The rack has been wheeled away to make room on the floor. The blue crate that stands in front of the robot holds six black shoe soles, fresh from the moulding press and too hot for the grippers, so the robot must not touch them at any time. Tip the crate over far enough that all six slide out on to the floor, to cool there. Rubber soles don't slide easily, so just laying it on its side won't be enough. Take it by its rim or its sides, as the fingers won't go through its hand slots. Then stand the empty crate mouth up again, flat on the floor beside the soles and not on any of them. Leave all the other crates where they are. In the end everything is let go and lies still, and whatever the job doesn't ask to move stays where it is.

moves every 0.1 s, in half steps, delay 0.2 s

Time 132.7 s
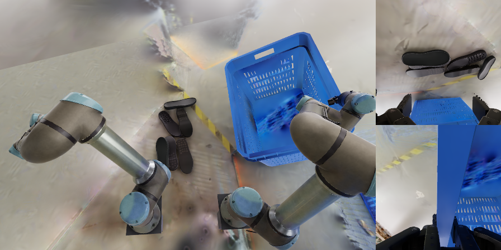C559 R692710420533568566411546498019 L371763398570569519486488598087

R593542501500500518492
R589544501500500518492
R587546501500498518492
R580546502498498518490
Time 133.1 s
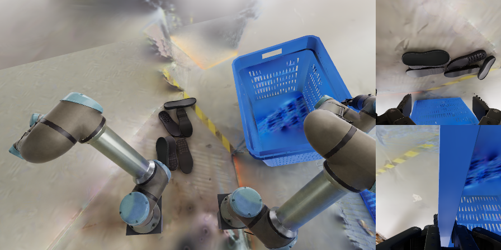C559 R712718420525571566406534499016 L371763398570569519486488598087

R576546501498500516490
R570544501500500516490
R566542500500500514490
R560540501500500514490
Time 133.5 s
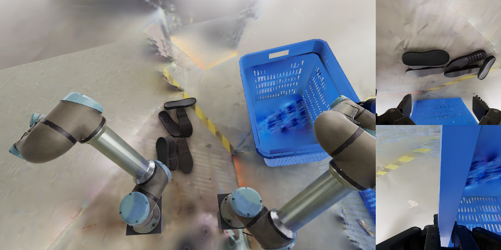C559 R725726420518573566403525498016 L371763398570569519486488598087

R556538501501500512490
R550536502501500512490
R546532502501498510490
R540530501501500508490
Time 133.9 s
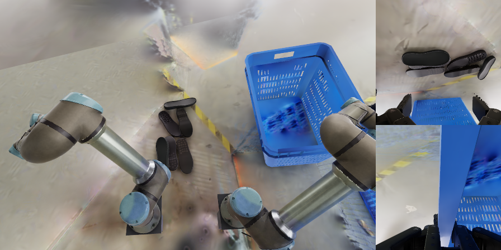C559 R736733420512575566401517498016 L371763398570569519486488598087

R538528501501500508490
R534524502501500508490
R532522502501500508490
R526518501501500506490
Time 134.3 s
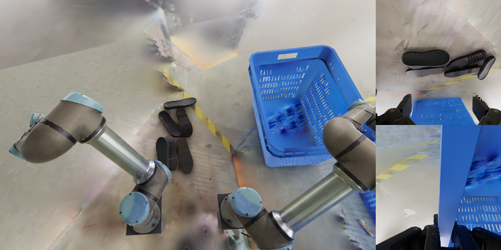C559 R744739420507575565401511498016 L371763398570569519486488598087

R524516501
R520512502501500504490
R518510502501498504490
R516508502
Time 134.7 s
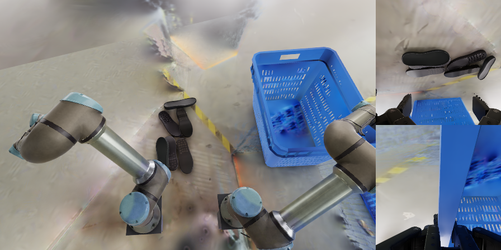C559 R749744420504576565400507499016 L371763398570569519486488598087

R516508502500498504490
R514506502
R512506501
R510504501502500502490
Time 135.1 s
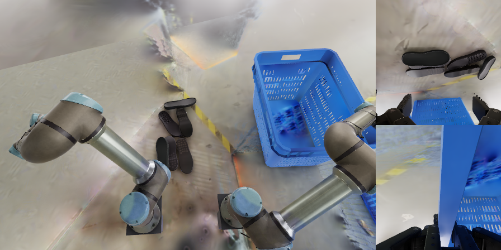C559 R752747420501576565400504498016 L371763398570569519486488598087

R512504501
R510502501
R508500501
R506500503502500502490
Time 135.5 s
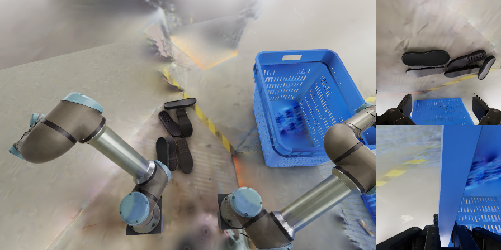C559 R754748420501576565400503498016 L371763398570569519486488598087

R506500503
R506500503
R506498501
R506498501
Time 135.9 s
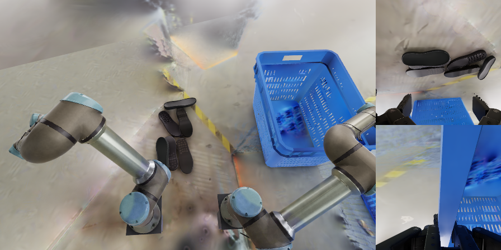C559 R755750420500576565400502498016 L371763398570569519486488598087

R506498503
R504498502
R502496502
R500494502
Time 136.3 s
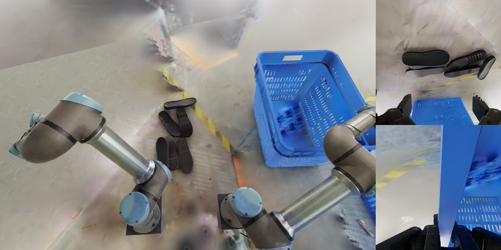C559 R756750421500576565400501498016 L371763398570569519486488598087

R500494502
R500494500
R500494500
R500494500
R500494500
R500494502
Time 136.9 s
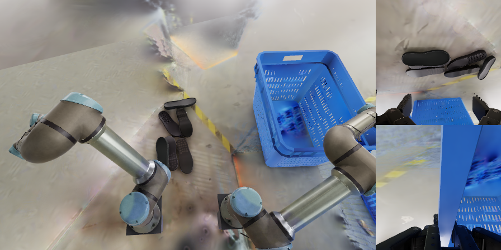C559 R756750421500576565400501498016 L371763398570569519486488598087

R500494502
R500494502
R500494502
R502496500
R502496500
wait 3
R500500500498500502490
R500500498496500501490
R500502498490500501514
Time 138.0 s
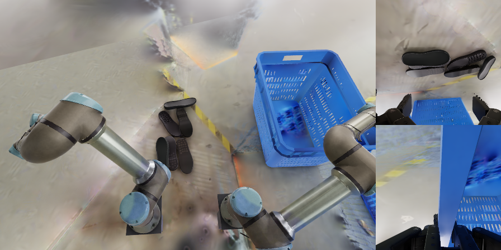C559 R756750421500576566400501498016 L371763398570569519486488598087

R500508498486500500512
R499508494482500500532
R496512487480500502524
R496518453475500503533
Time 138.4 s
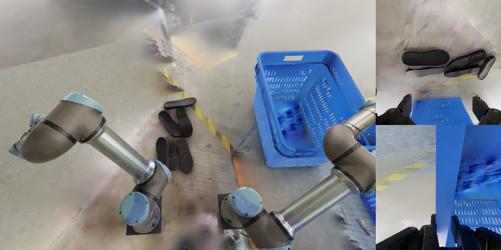C559 R756748420500579561400502498026 L371763398570569519486488598087

R499514427475500503522
R500516401473500503515
R499520393471500503505
R493516410478500501500
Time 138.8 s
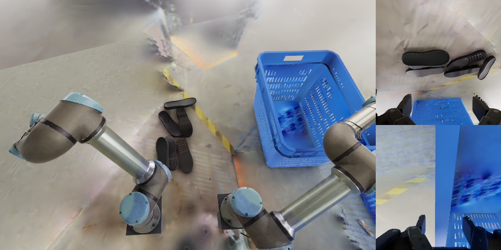C559 R756750410500588548400501498062 L371763398570569519486488598087

R488514432486500502500
R483512458494500501500
R482510466
R480510479
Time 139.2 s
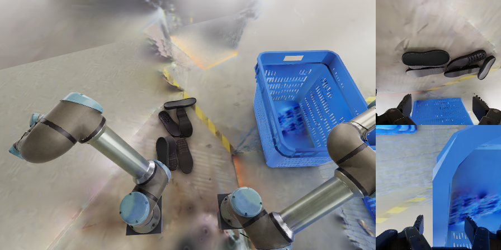C559 R755751397499592539400500498062 L371763398570569519486488598087

R481508488
R481508494498502502500
R481508492
R479508491498504502500
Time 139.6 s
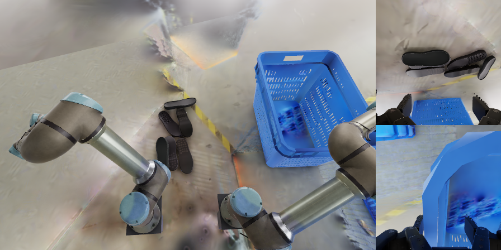C559 R753751394500592538400501498062 L371763398570569519486488598087

R479508489
R475506489500504502500
R475506491
R471508488500504502500
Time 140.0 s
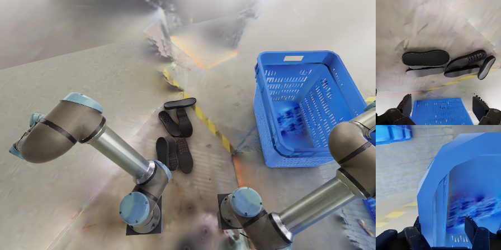C559 R750751392501593538400501500063 L371763398570569519486488598087

R471508488498504502500
R467508488498506502500
R467508488
R461508487500506502500
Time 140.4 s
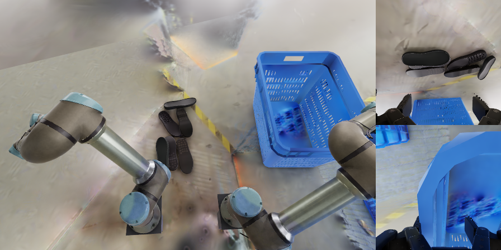C559 R746750390502593538400501502063 L371763398570569519486488598087

R459508487500506502500
R453508486500508504500
R454508484498506502500
R450508484498508502500
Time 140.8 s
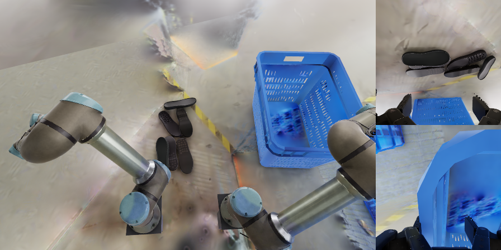C559 R740750388503592538400501506063 L371763398570569519486488598087

R450508484498508502500
R447508485500508504500
R447508485500506502500
R447508485500508502500
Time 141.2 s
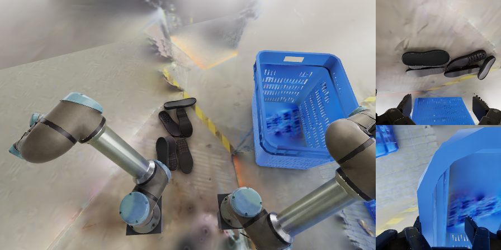C559 R731750385505593538401500512063 L371763398570569519486488598087

R447508485498508502500
R447508485498508502500
R447510485498506502500
R447508487500508502500
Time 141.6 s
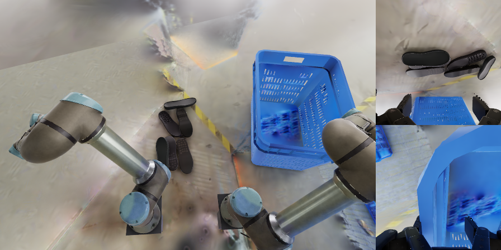C559 R722749382507593537401501517063 L371763398570569519486488598087

R447508487500508502500
R445508489500508502500
R447508489498508502500
R445508491498508504500
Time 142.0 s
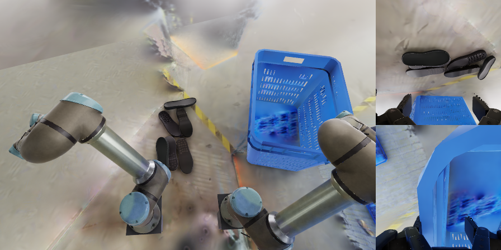C559 R714749380509592537402501522063 L371763398570569519486488598087

R445508489498508504500
R445508491500506502500
R447510491500508502500
R447510491498508502500
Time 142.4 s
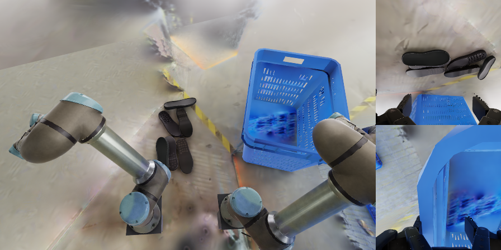C559 R705749378511592537404500527063 L371763398570569519486488598087

R447508491498508502500
R445508491498506502500
R444508493500508502500
R444508495500508502500
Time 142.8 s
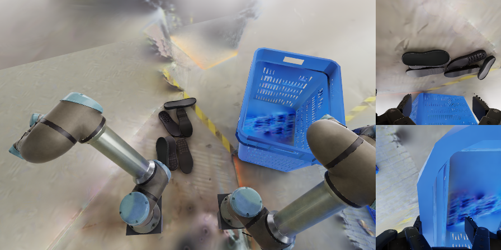C559 R696749377513592536405501532063 L371763398570569519486488598087

R444508495498508502500
R446508495498506502500
R446508495498508502500
R446508495500508502500
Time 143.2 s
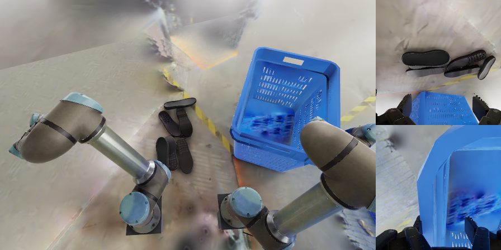C559 R687749376514592535407501537063 L371763398570569519486488598087

R444508495498508502500
R446508497498508502500
R446508497498508502500
R446508499500508502500
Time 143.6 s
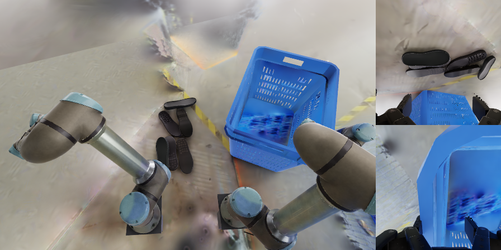C559 R678749376516592534409501542063 L371763398570569519486488598087

R446508497500506502500
R446508499498506502500
R446508499498508502500
R445508501498508502500
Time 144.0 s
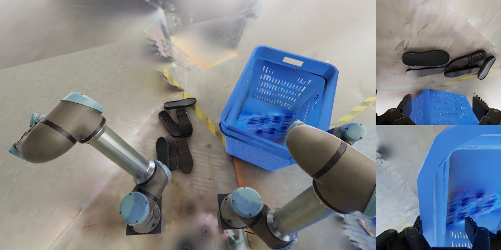C559 R670748376518592534411500546063 L371763398570569519486488598087

R445506501500508502500
R447506502498508502500
R447506502498508502500
R449508502498508502500
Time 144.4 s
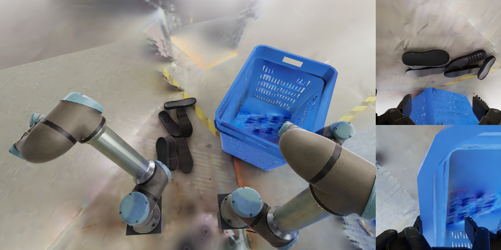C559 R660748377520592533414500551063 L371763398570569519486488598087

R449508502500506502500
R457508503500506502500
R466508502
R480508498
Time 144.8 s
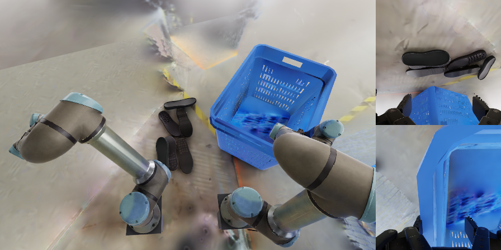C559 R653748378521592532416500554063 L371763398570569519486488598087

R488508497
R495508495
R497508496
R497508496
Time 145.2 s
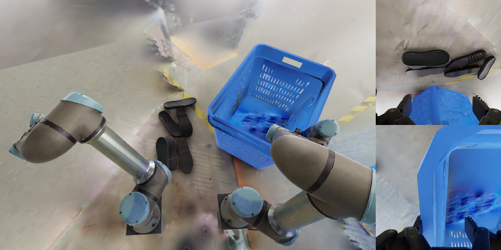C559 R650748378521592532417499555063 L371763398570569519486488598087

R497508496
R497508496
R497508496
R496506498
R498504498
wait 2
R504492497
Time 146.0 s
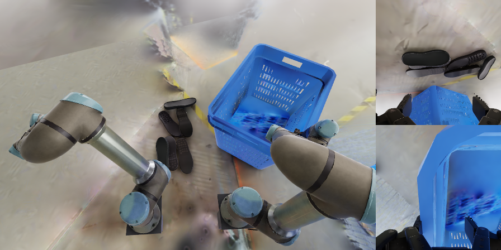C559 R650749377521593532417500555063 L371763398570569519486488598087

R509482493
R514454484500500500505
R515432476500502500505
R510402465500502500515
R505388458500500498511
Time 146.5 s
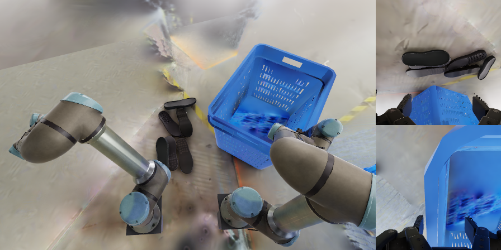C559 R651744376520593531417499555065 L371763398570569519486488598087

R501392460500500498518
R500406464500500498509
R501436476500500500510
R502454484
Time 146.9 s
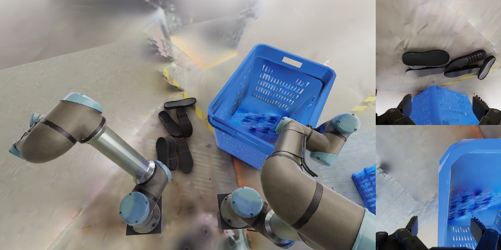C559 R652726369520593531417500555081 L371763398570569519486488598087

R501480494
R502490496
hold
hold
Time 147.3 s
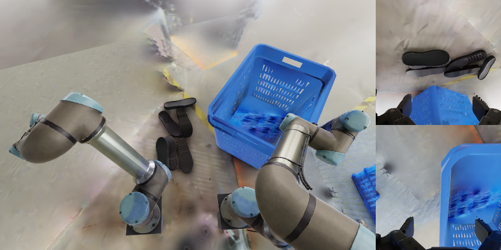C559 R651718366520593531416500555088 L371763398570569519486488598087

hold
hold
hold
hold
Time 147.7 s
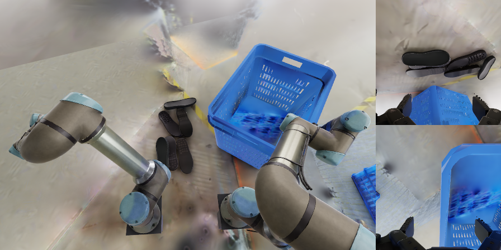C559 R652718366520593531417500555088 L371763398570569519486488598087

hold
hold
hold
hold
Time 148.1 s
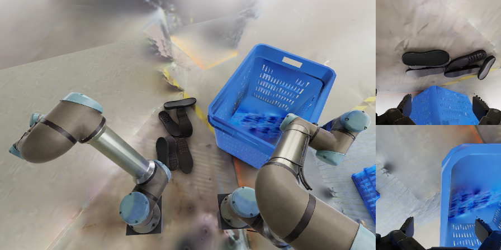C559 R652718366520593531417500555088 L371763398570569519486488598087

hold
hold
hold
hold
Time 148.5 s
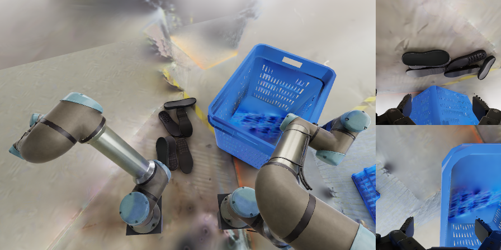C559 R652718366520593531417500555088 L371763398570569519486488598087

done
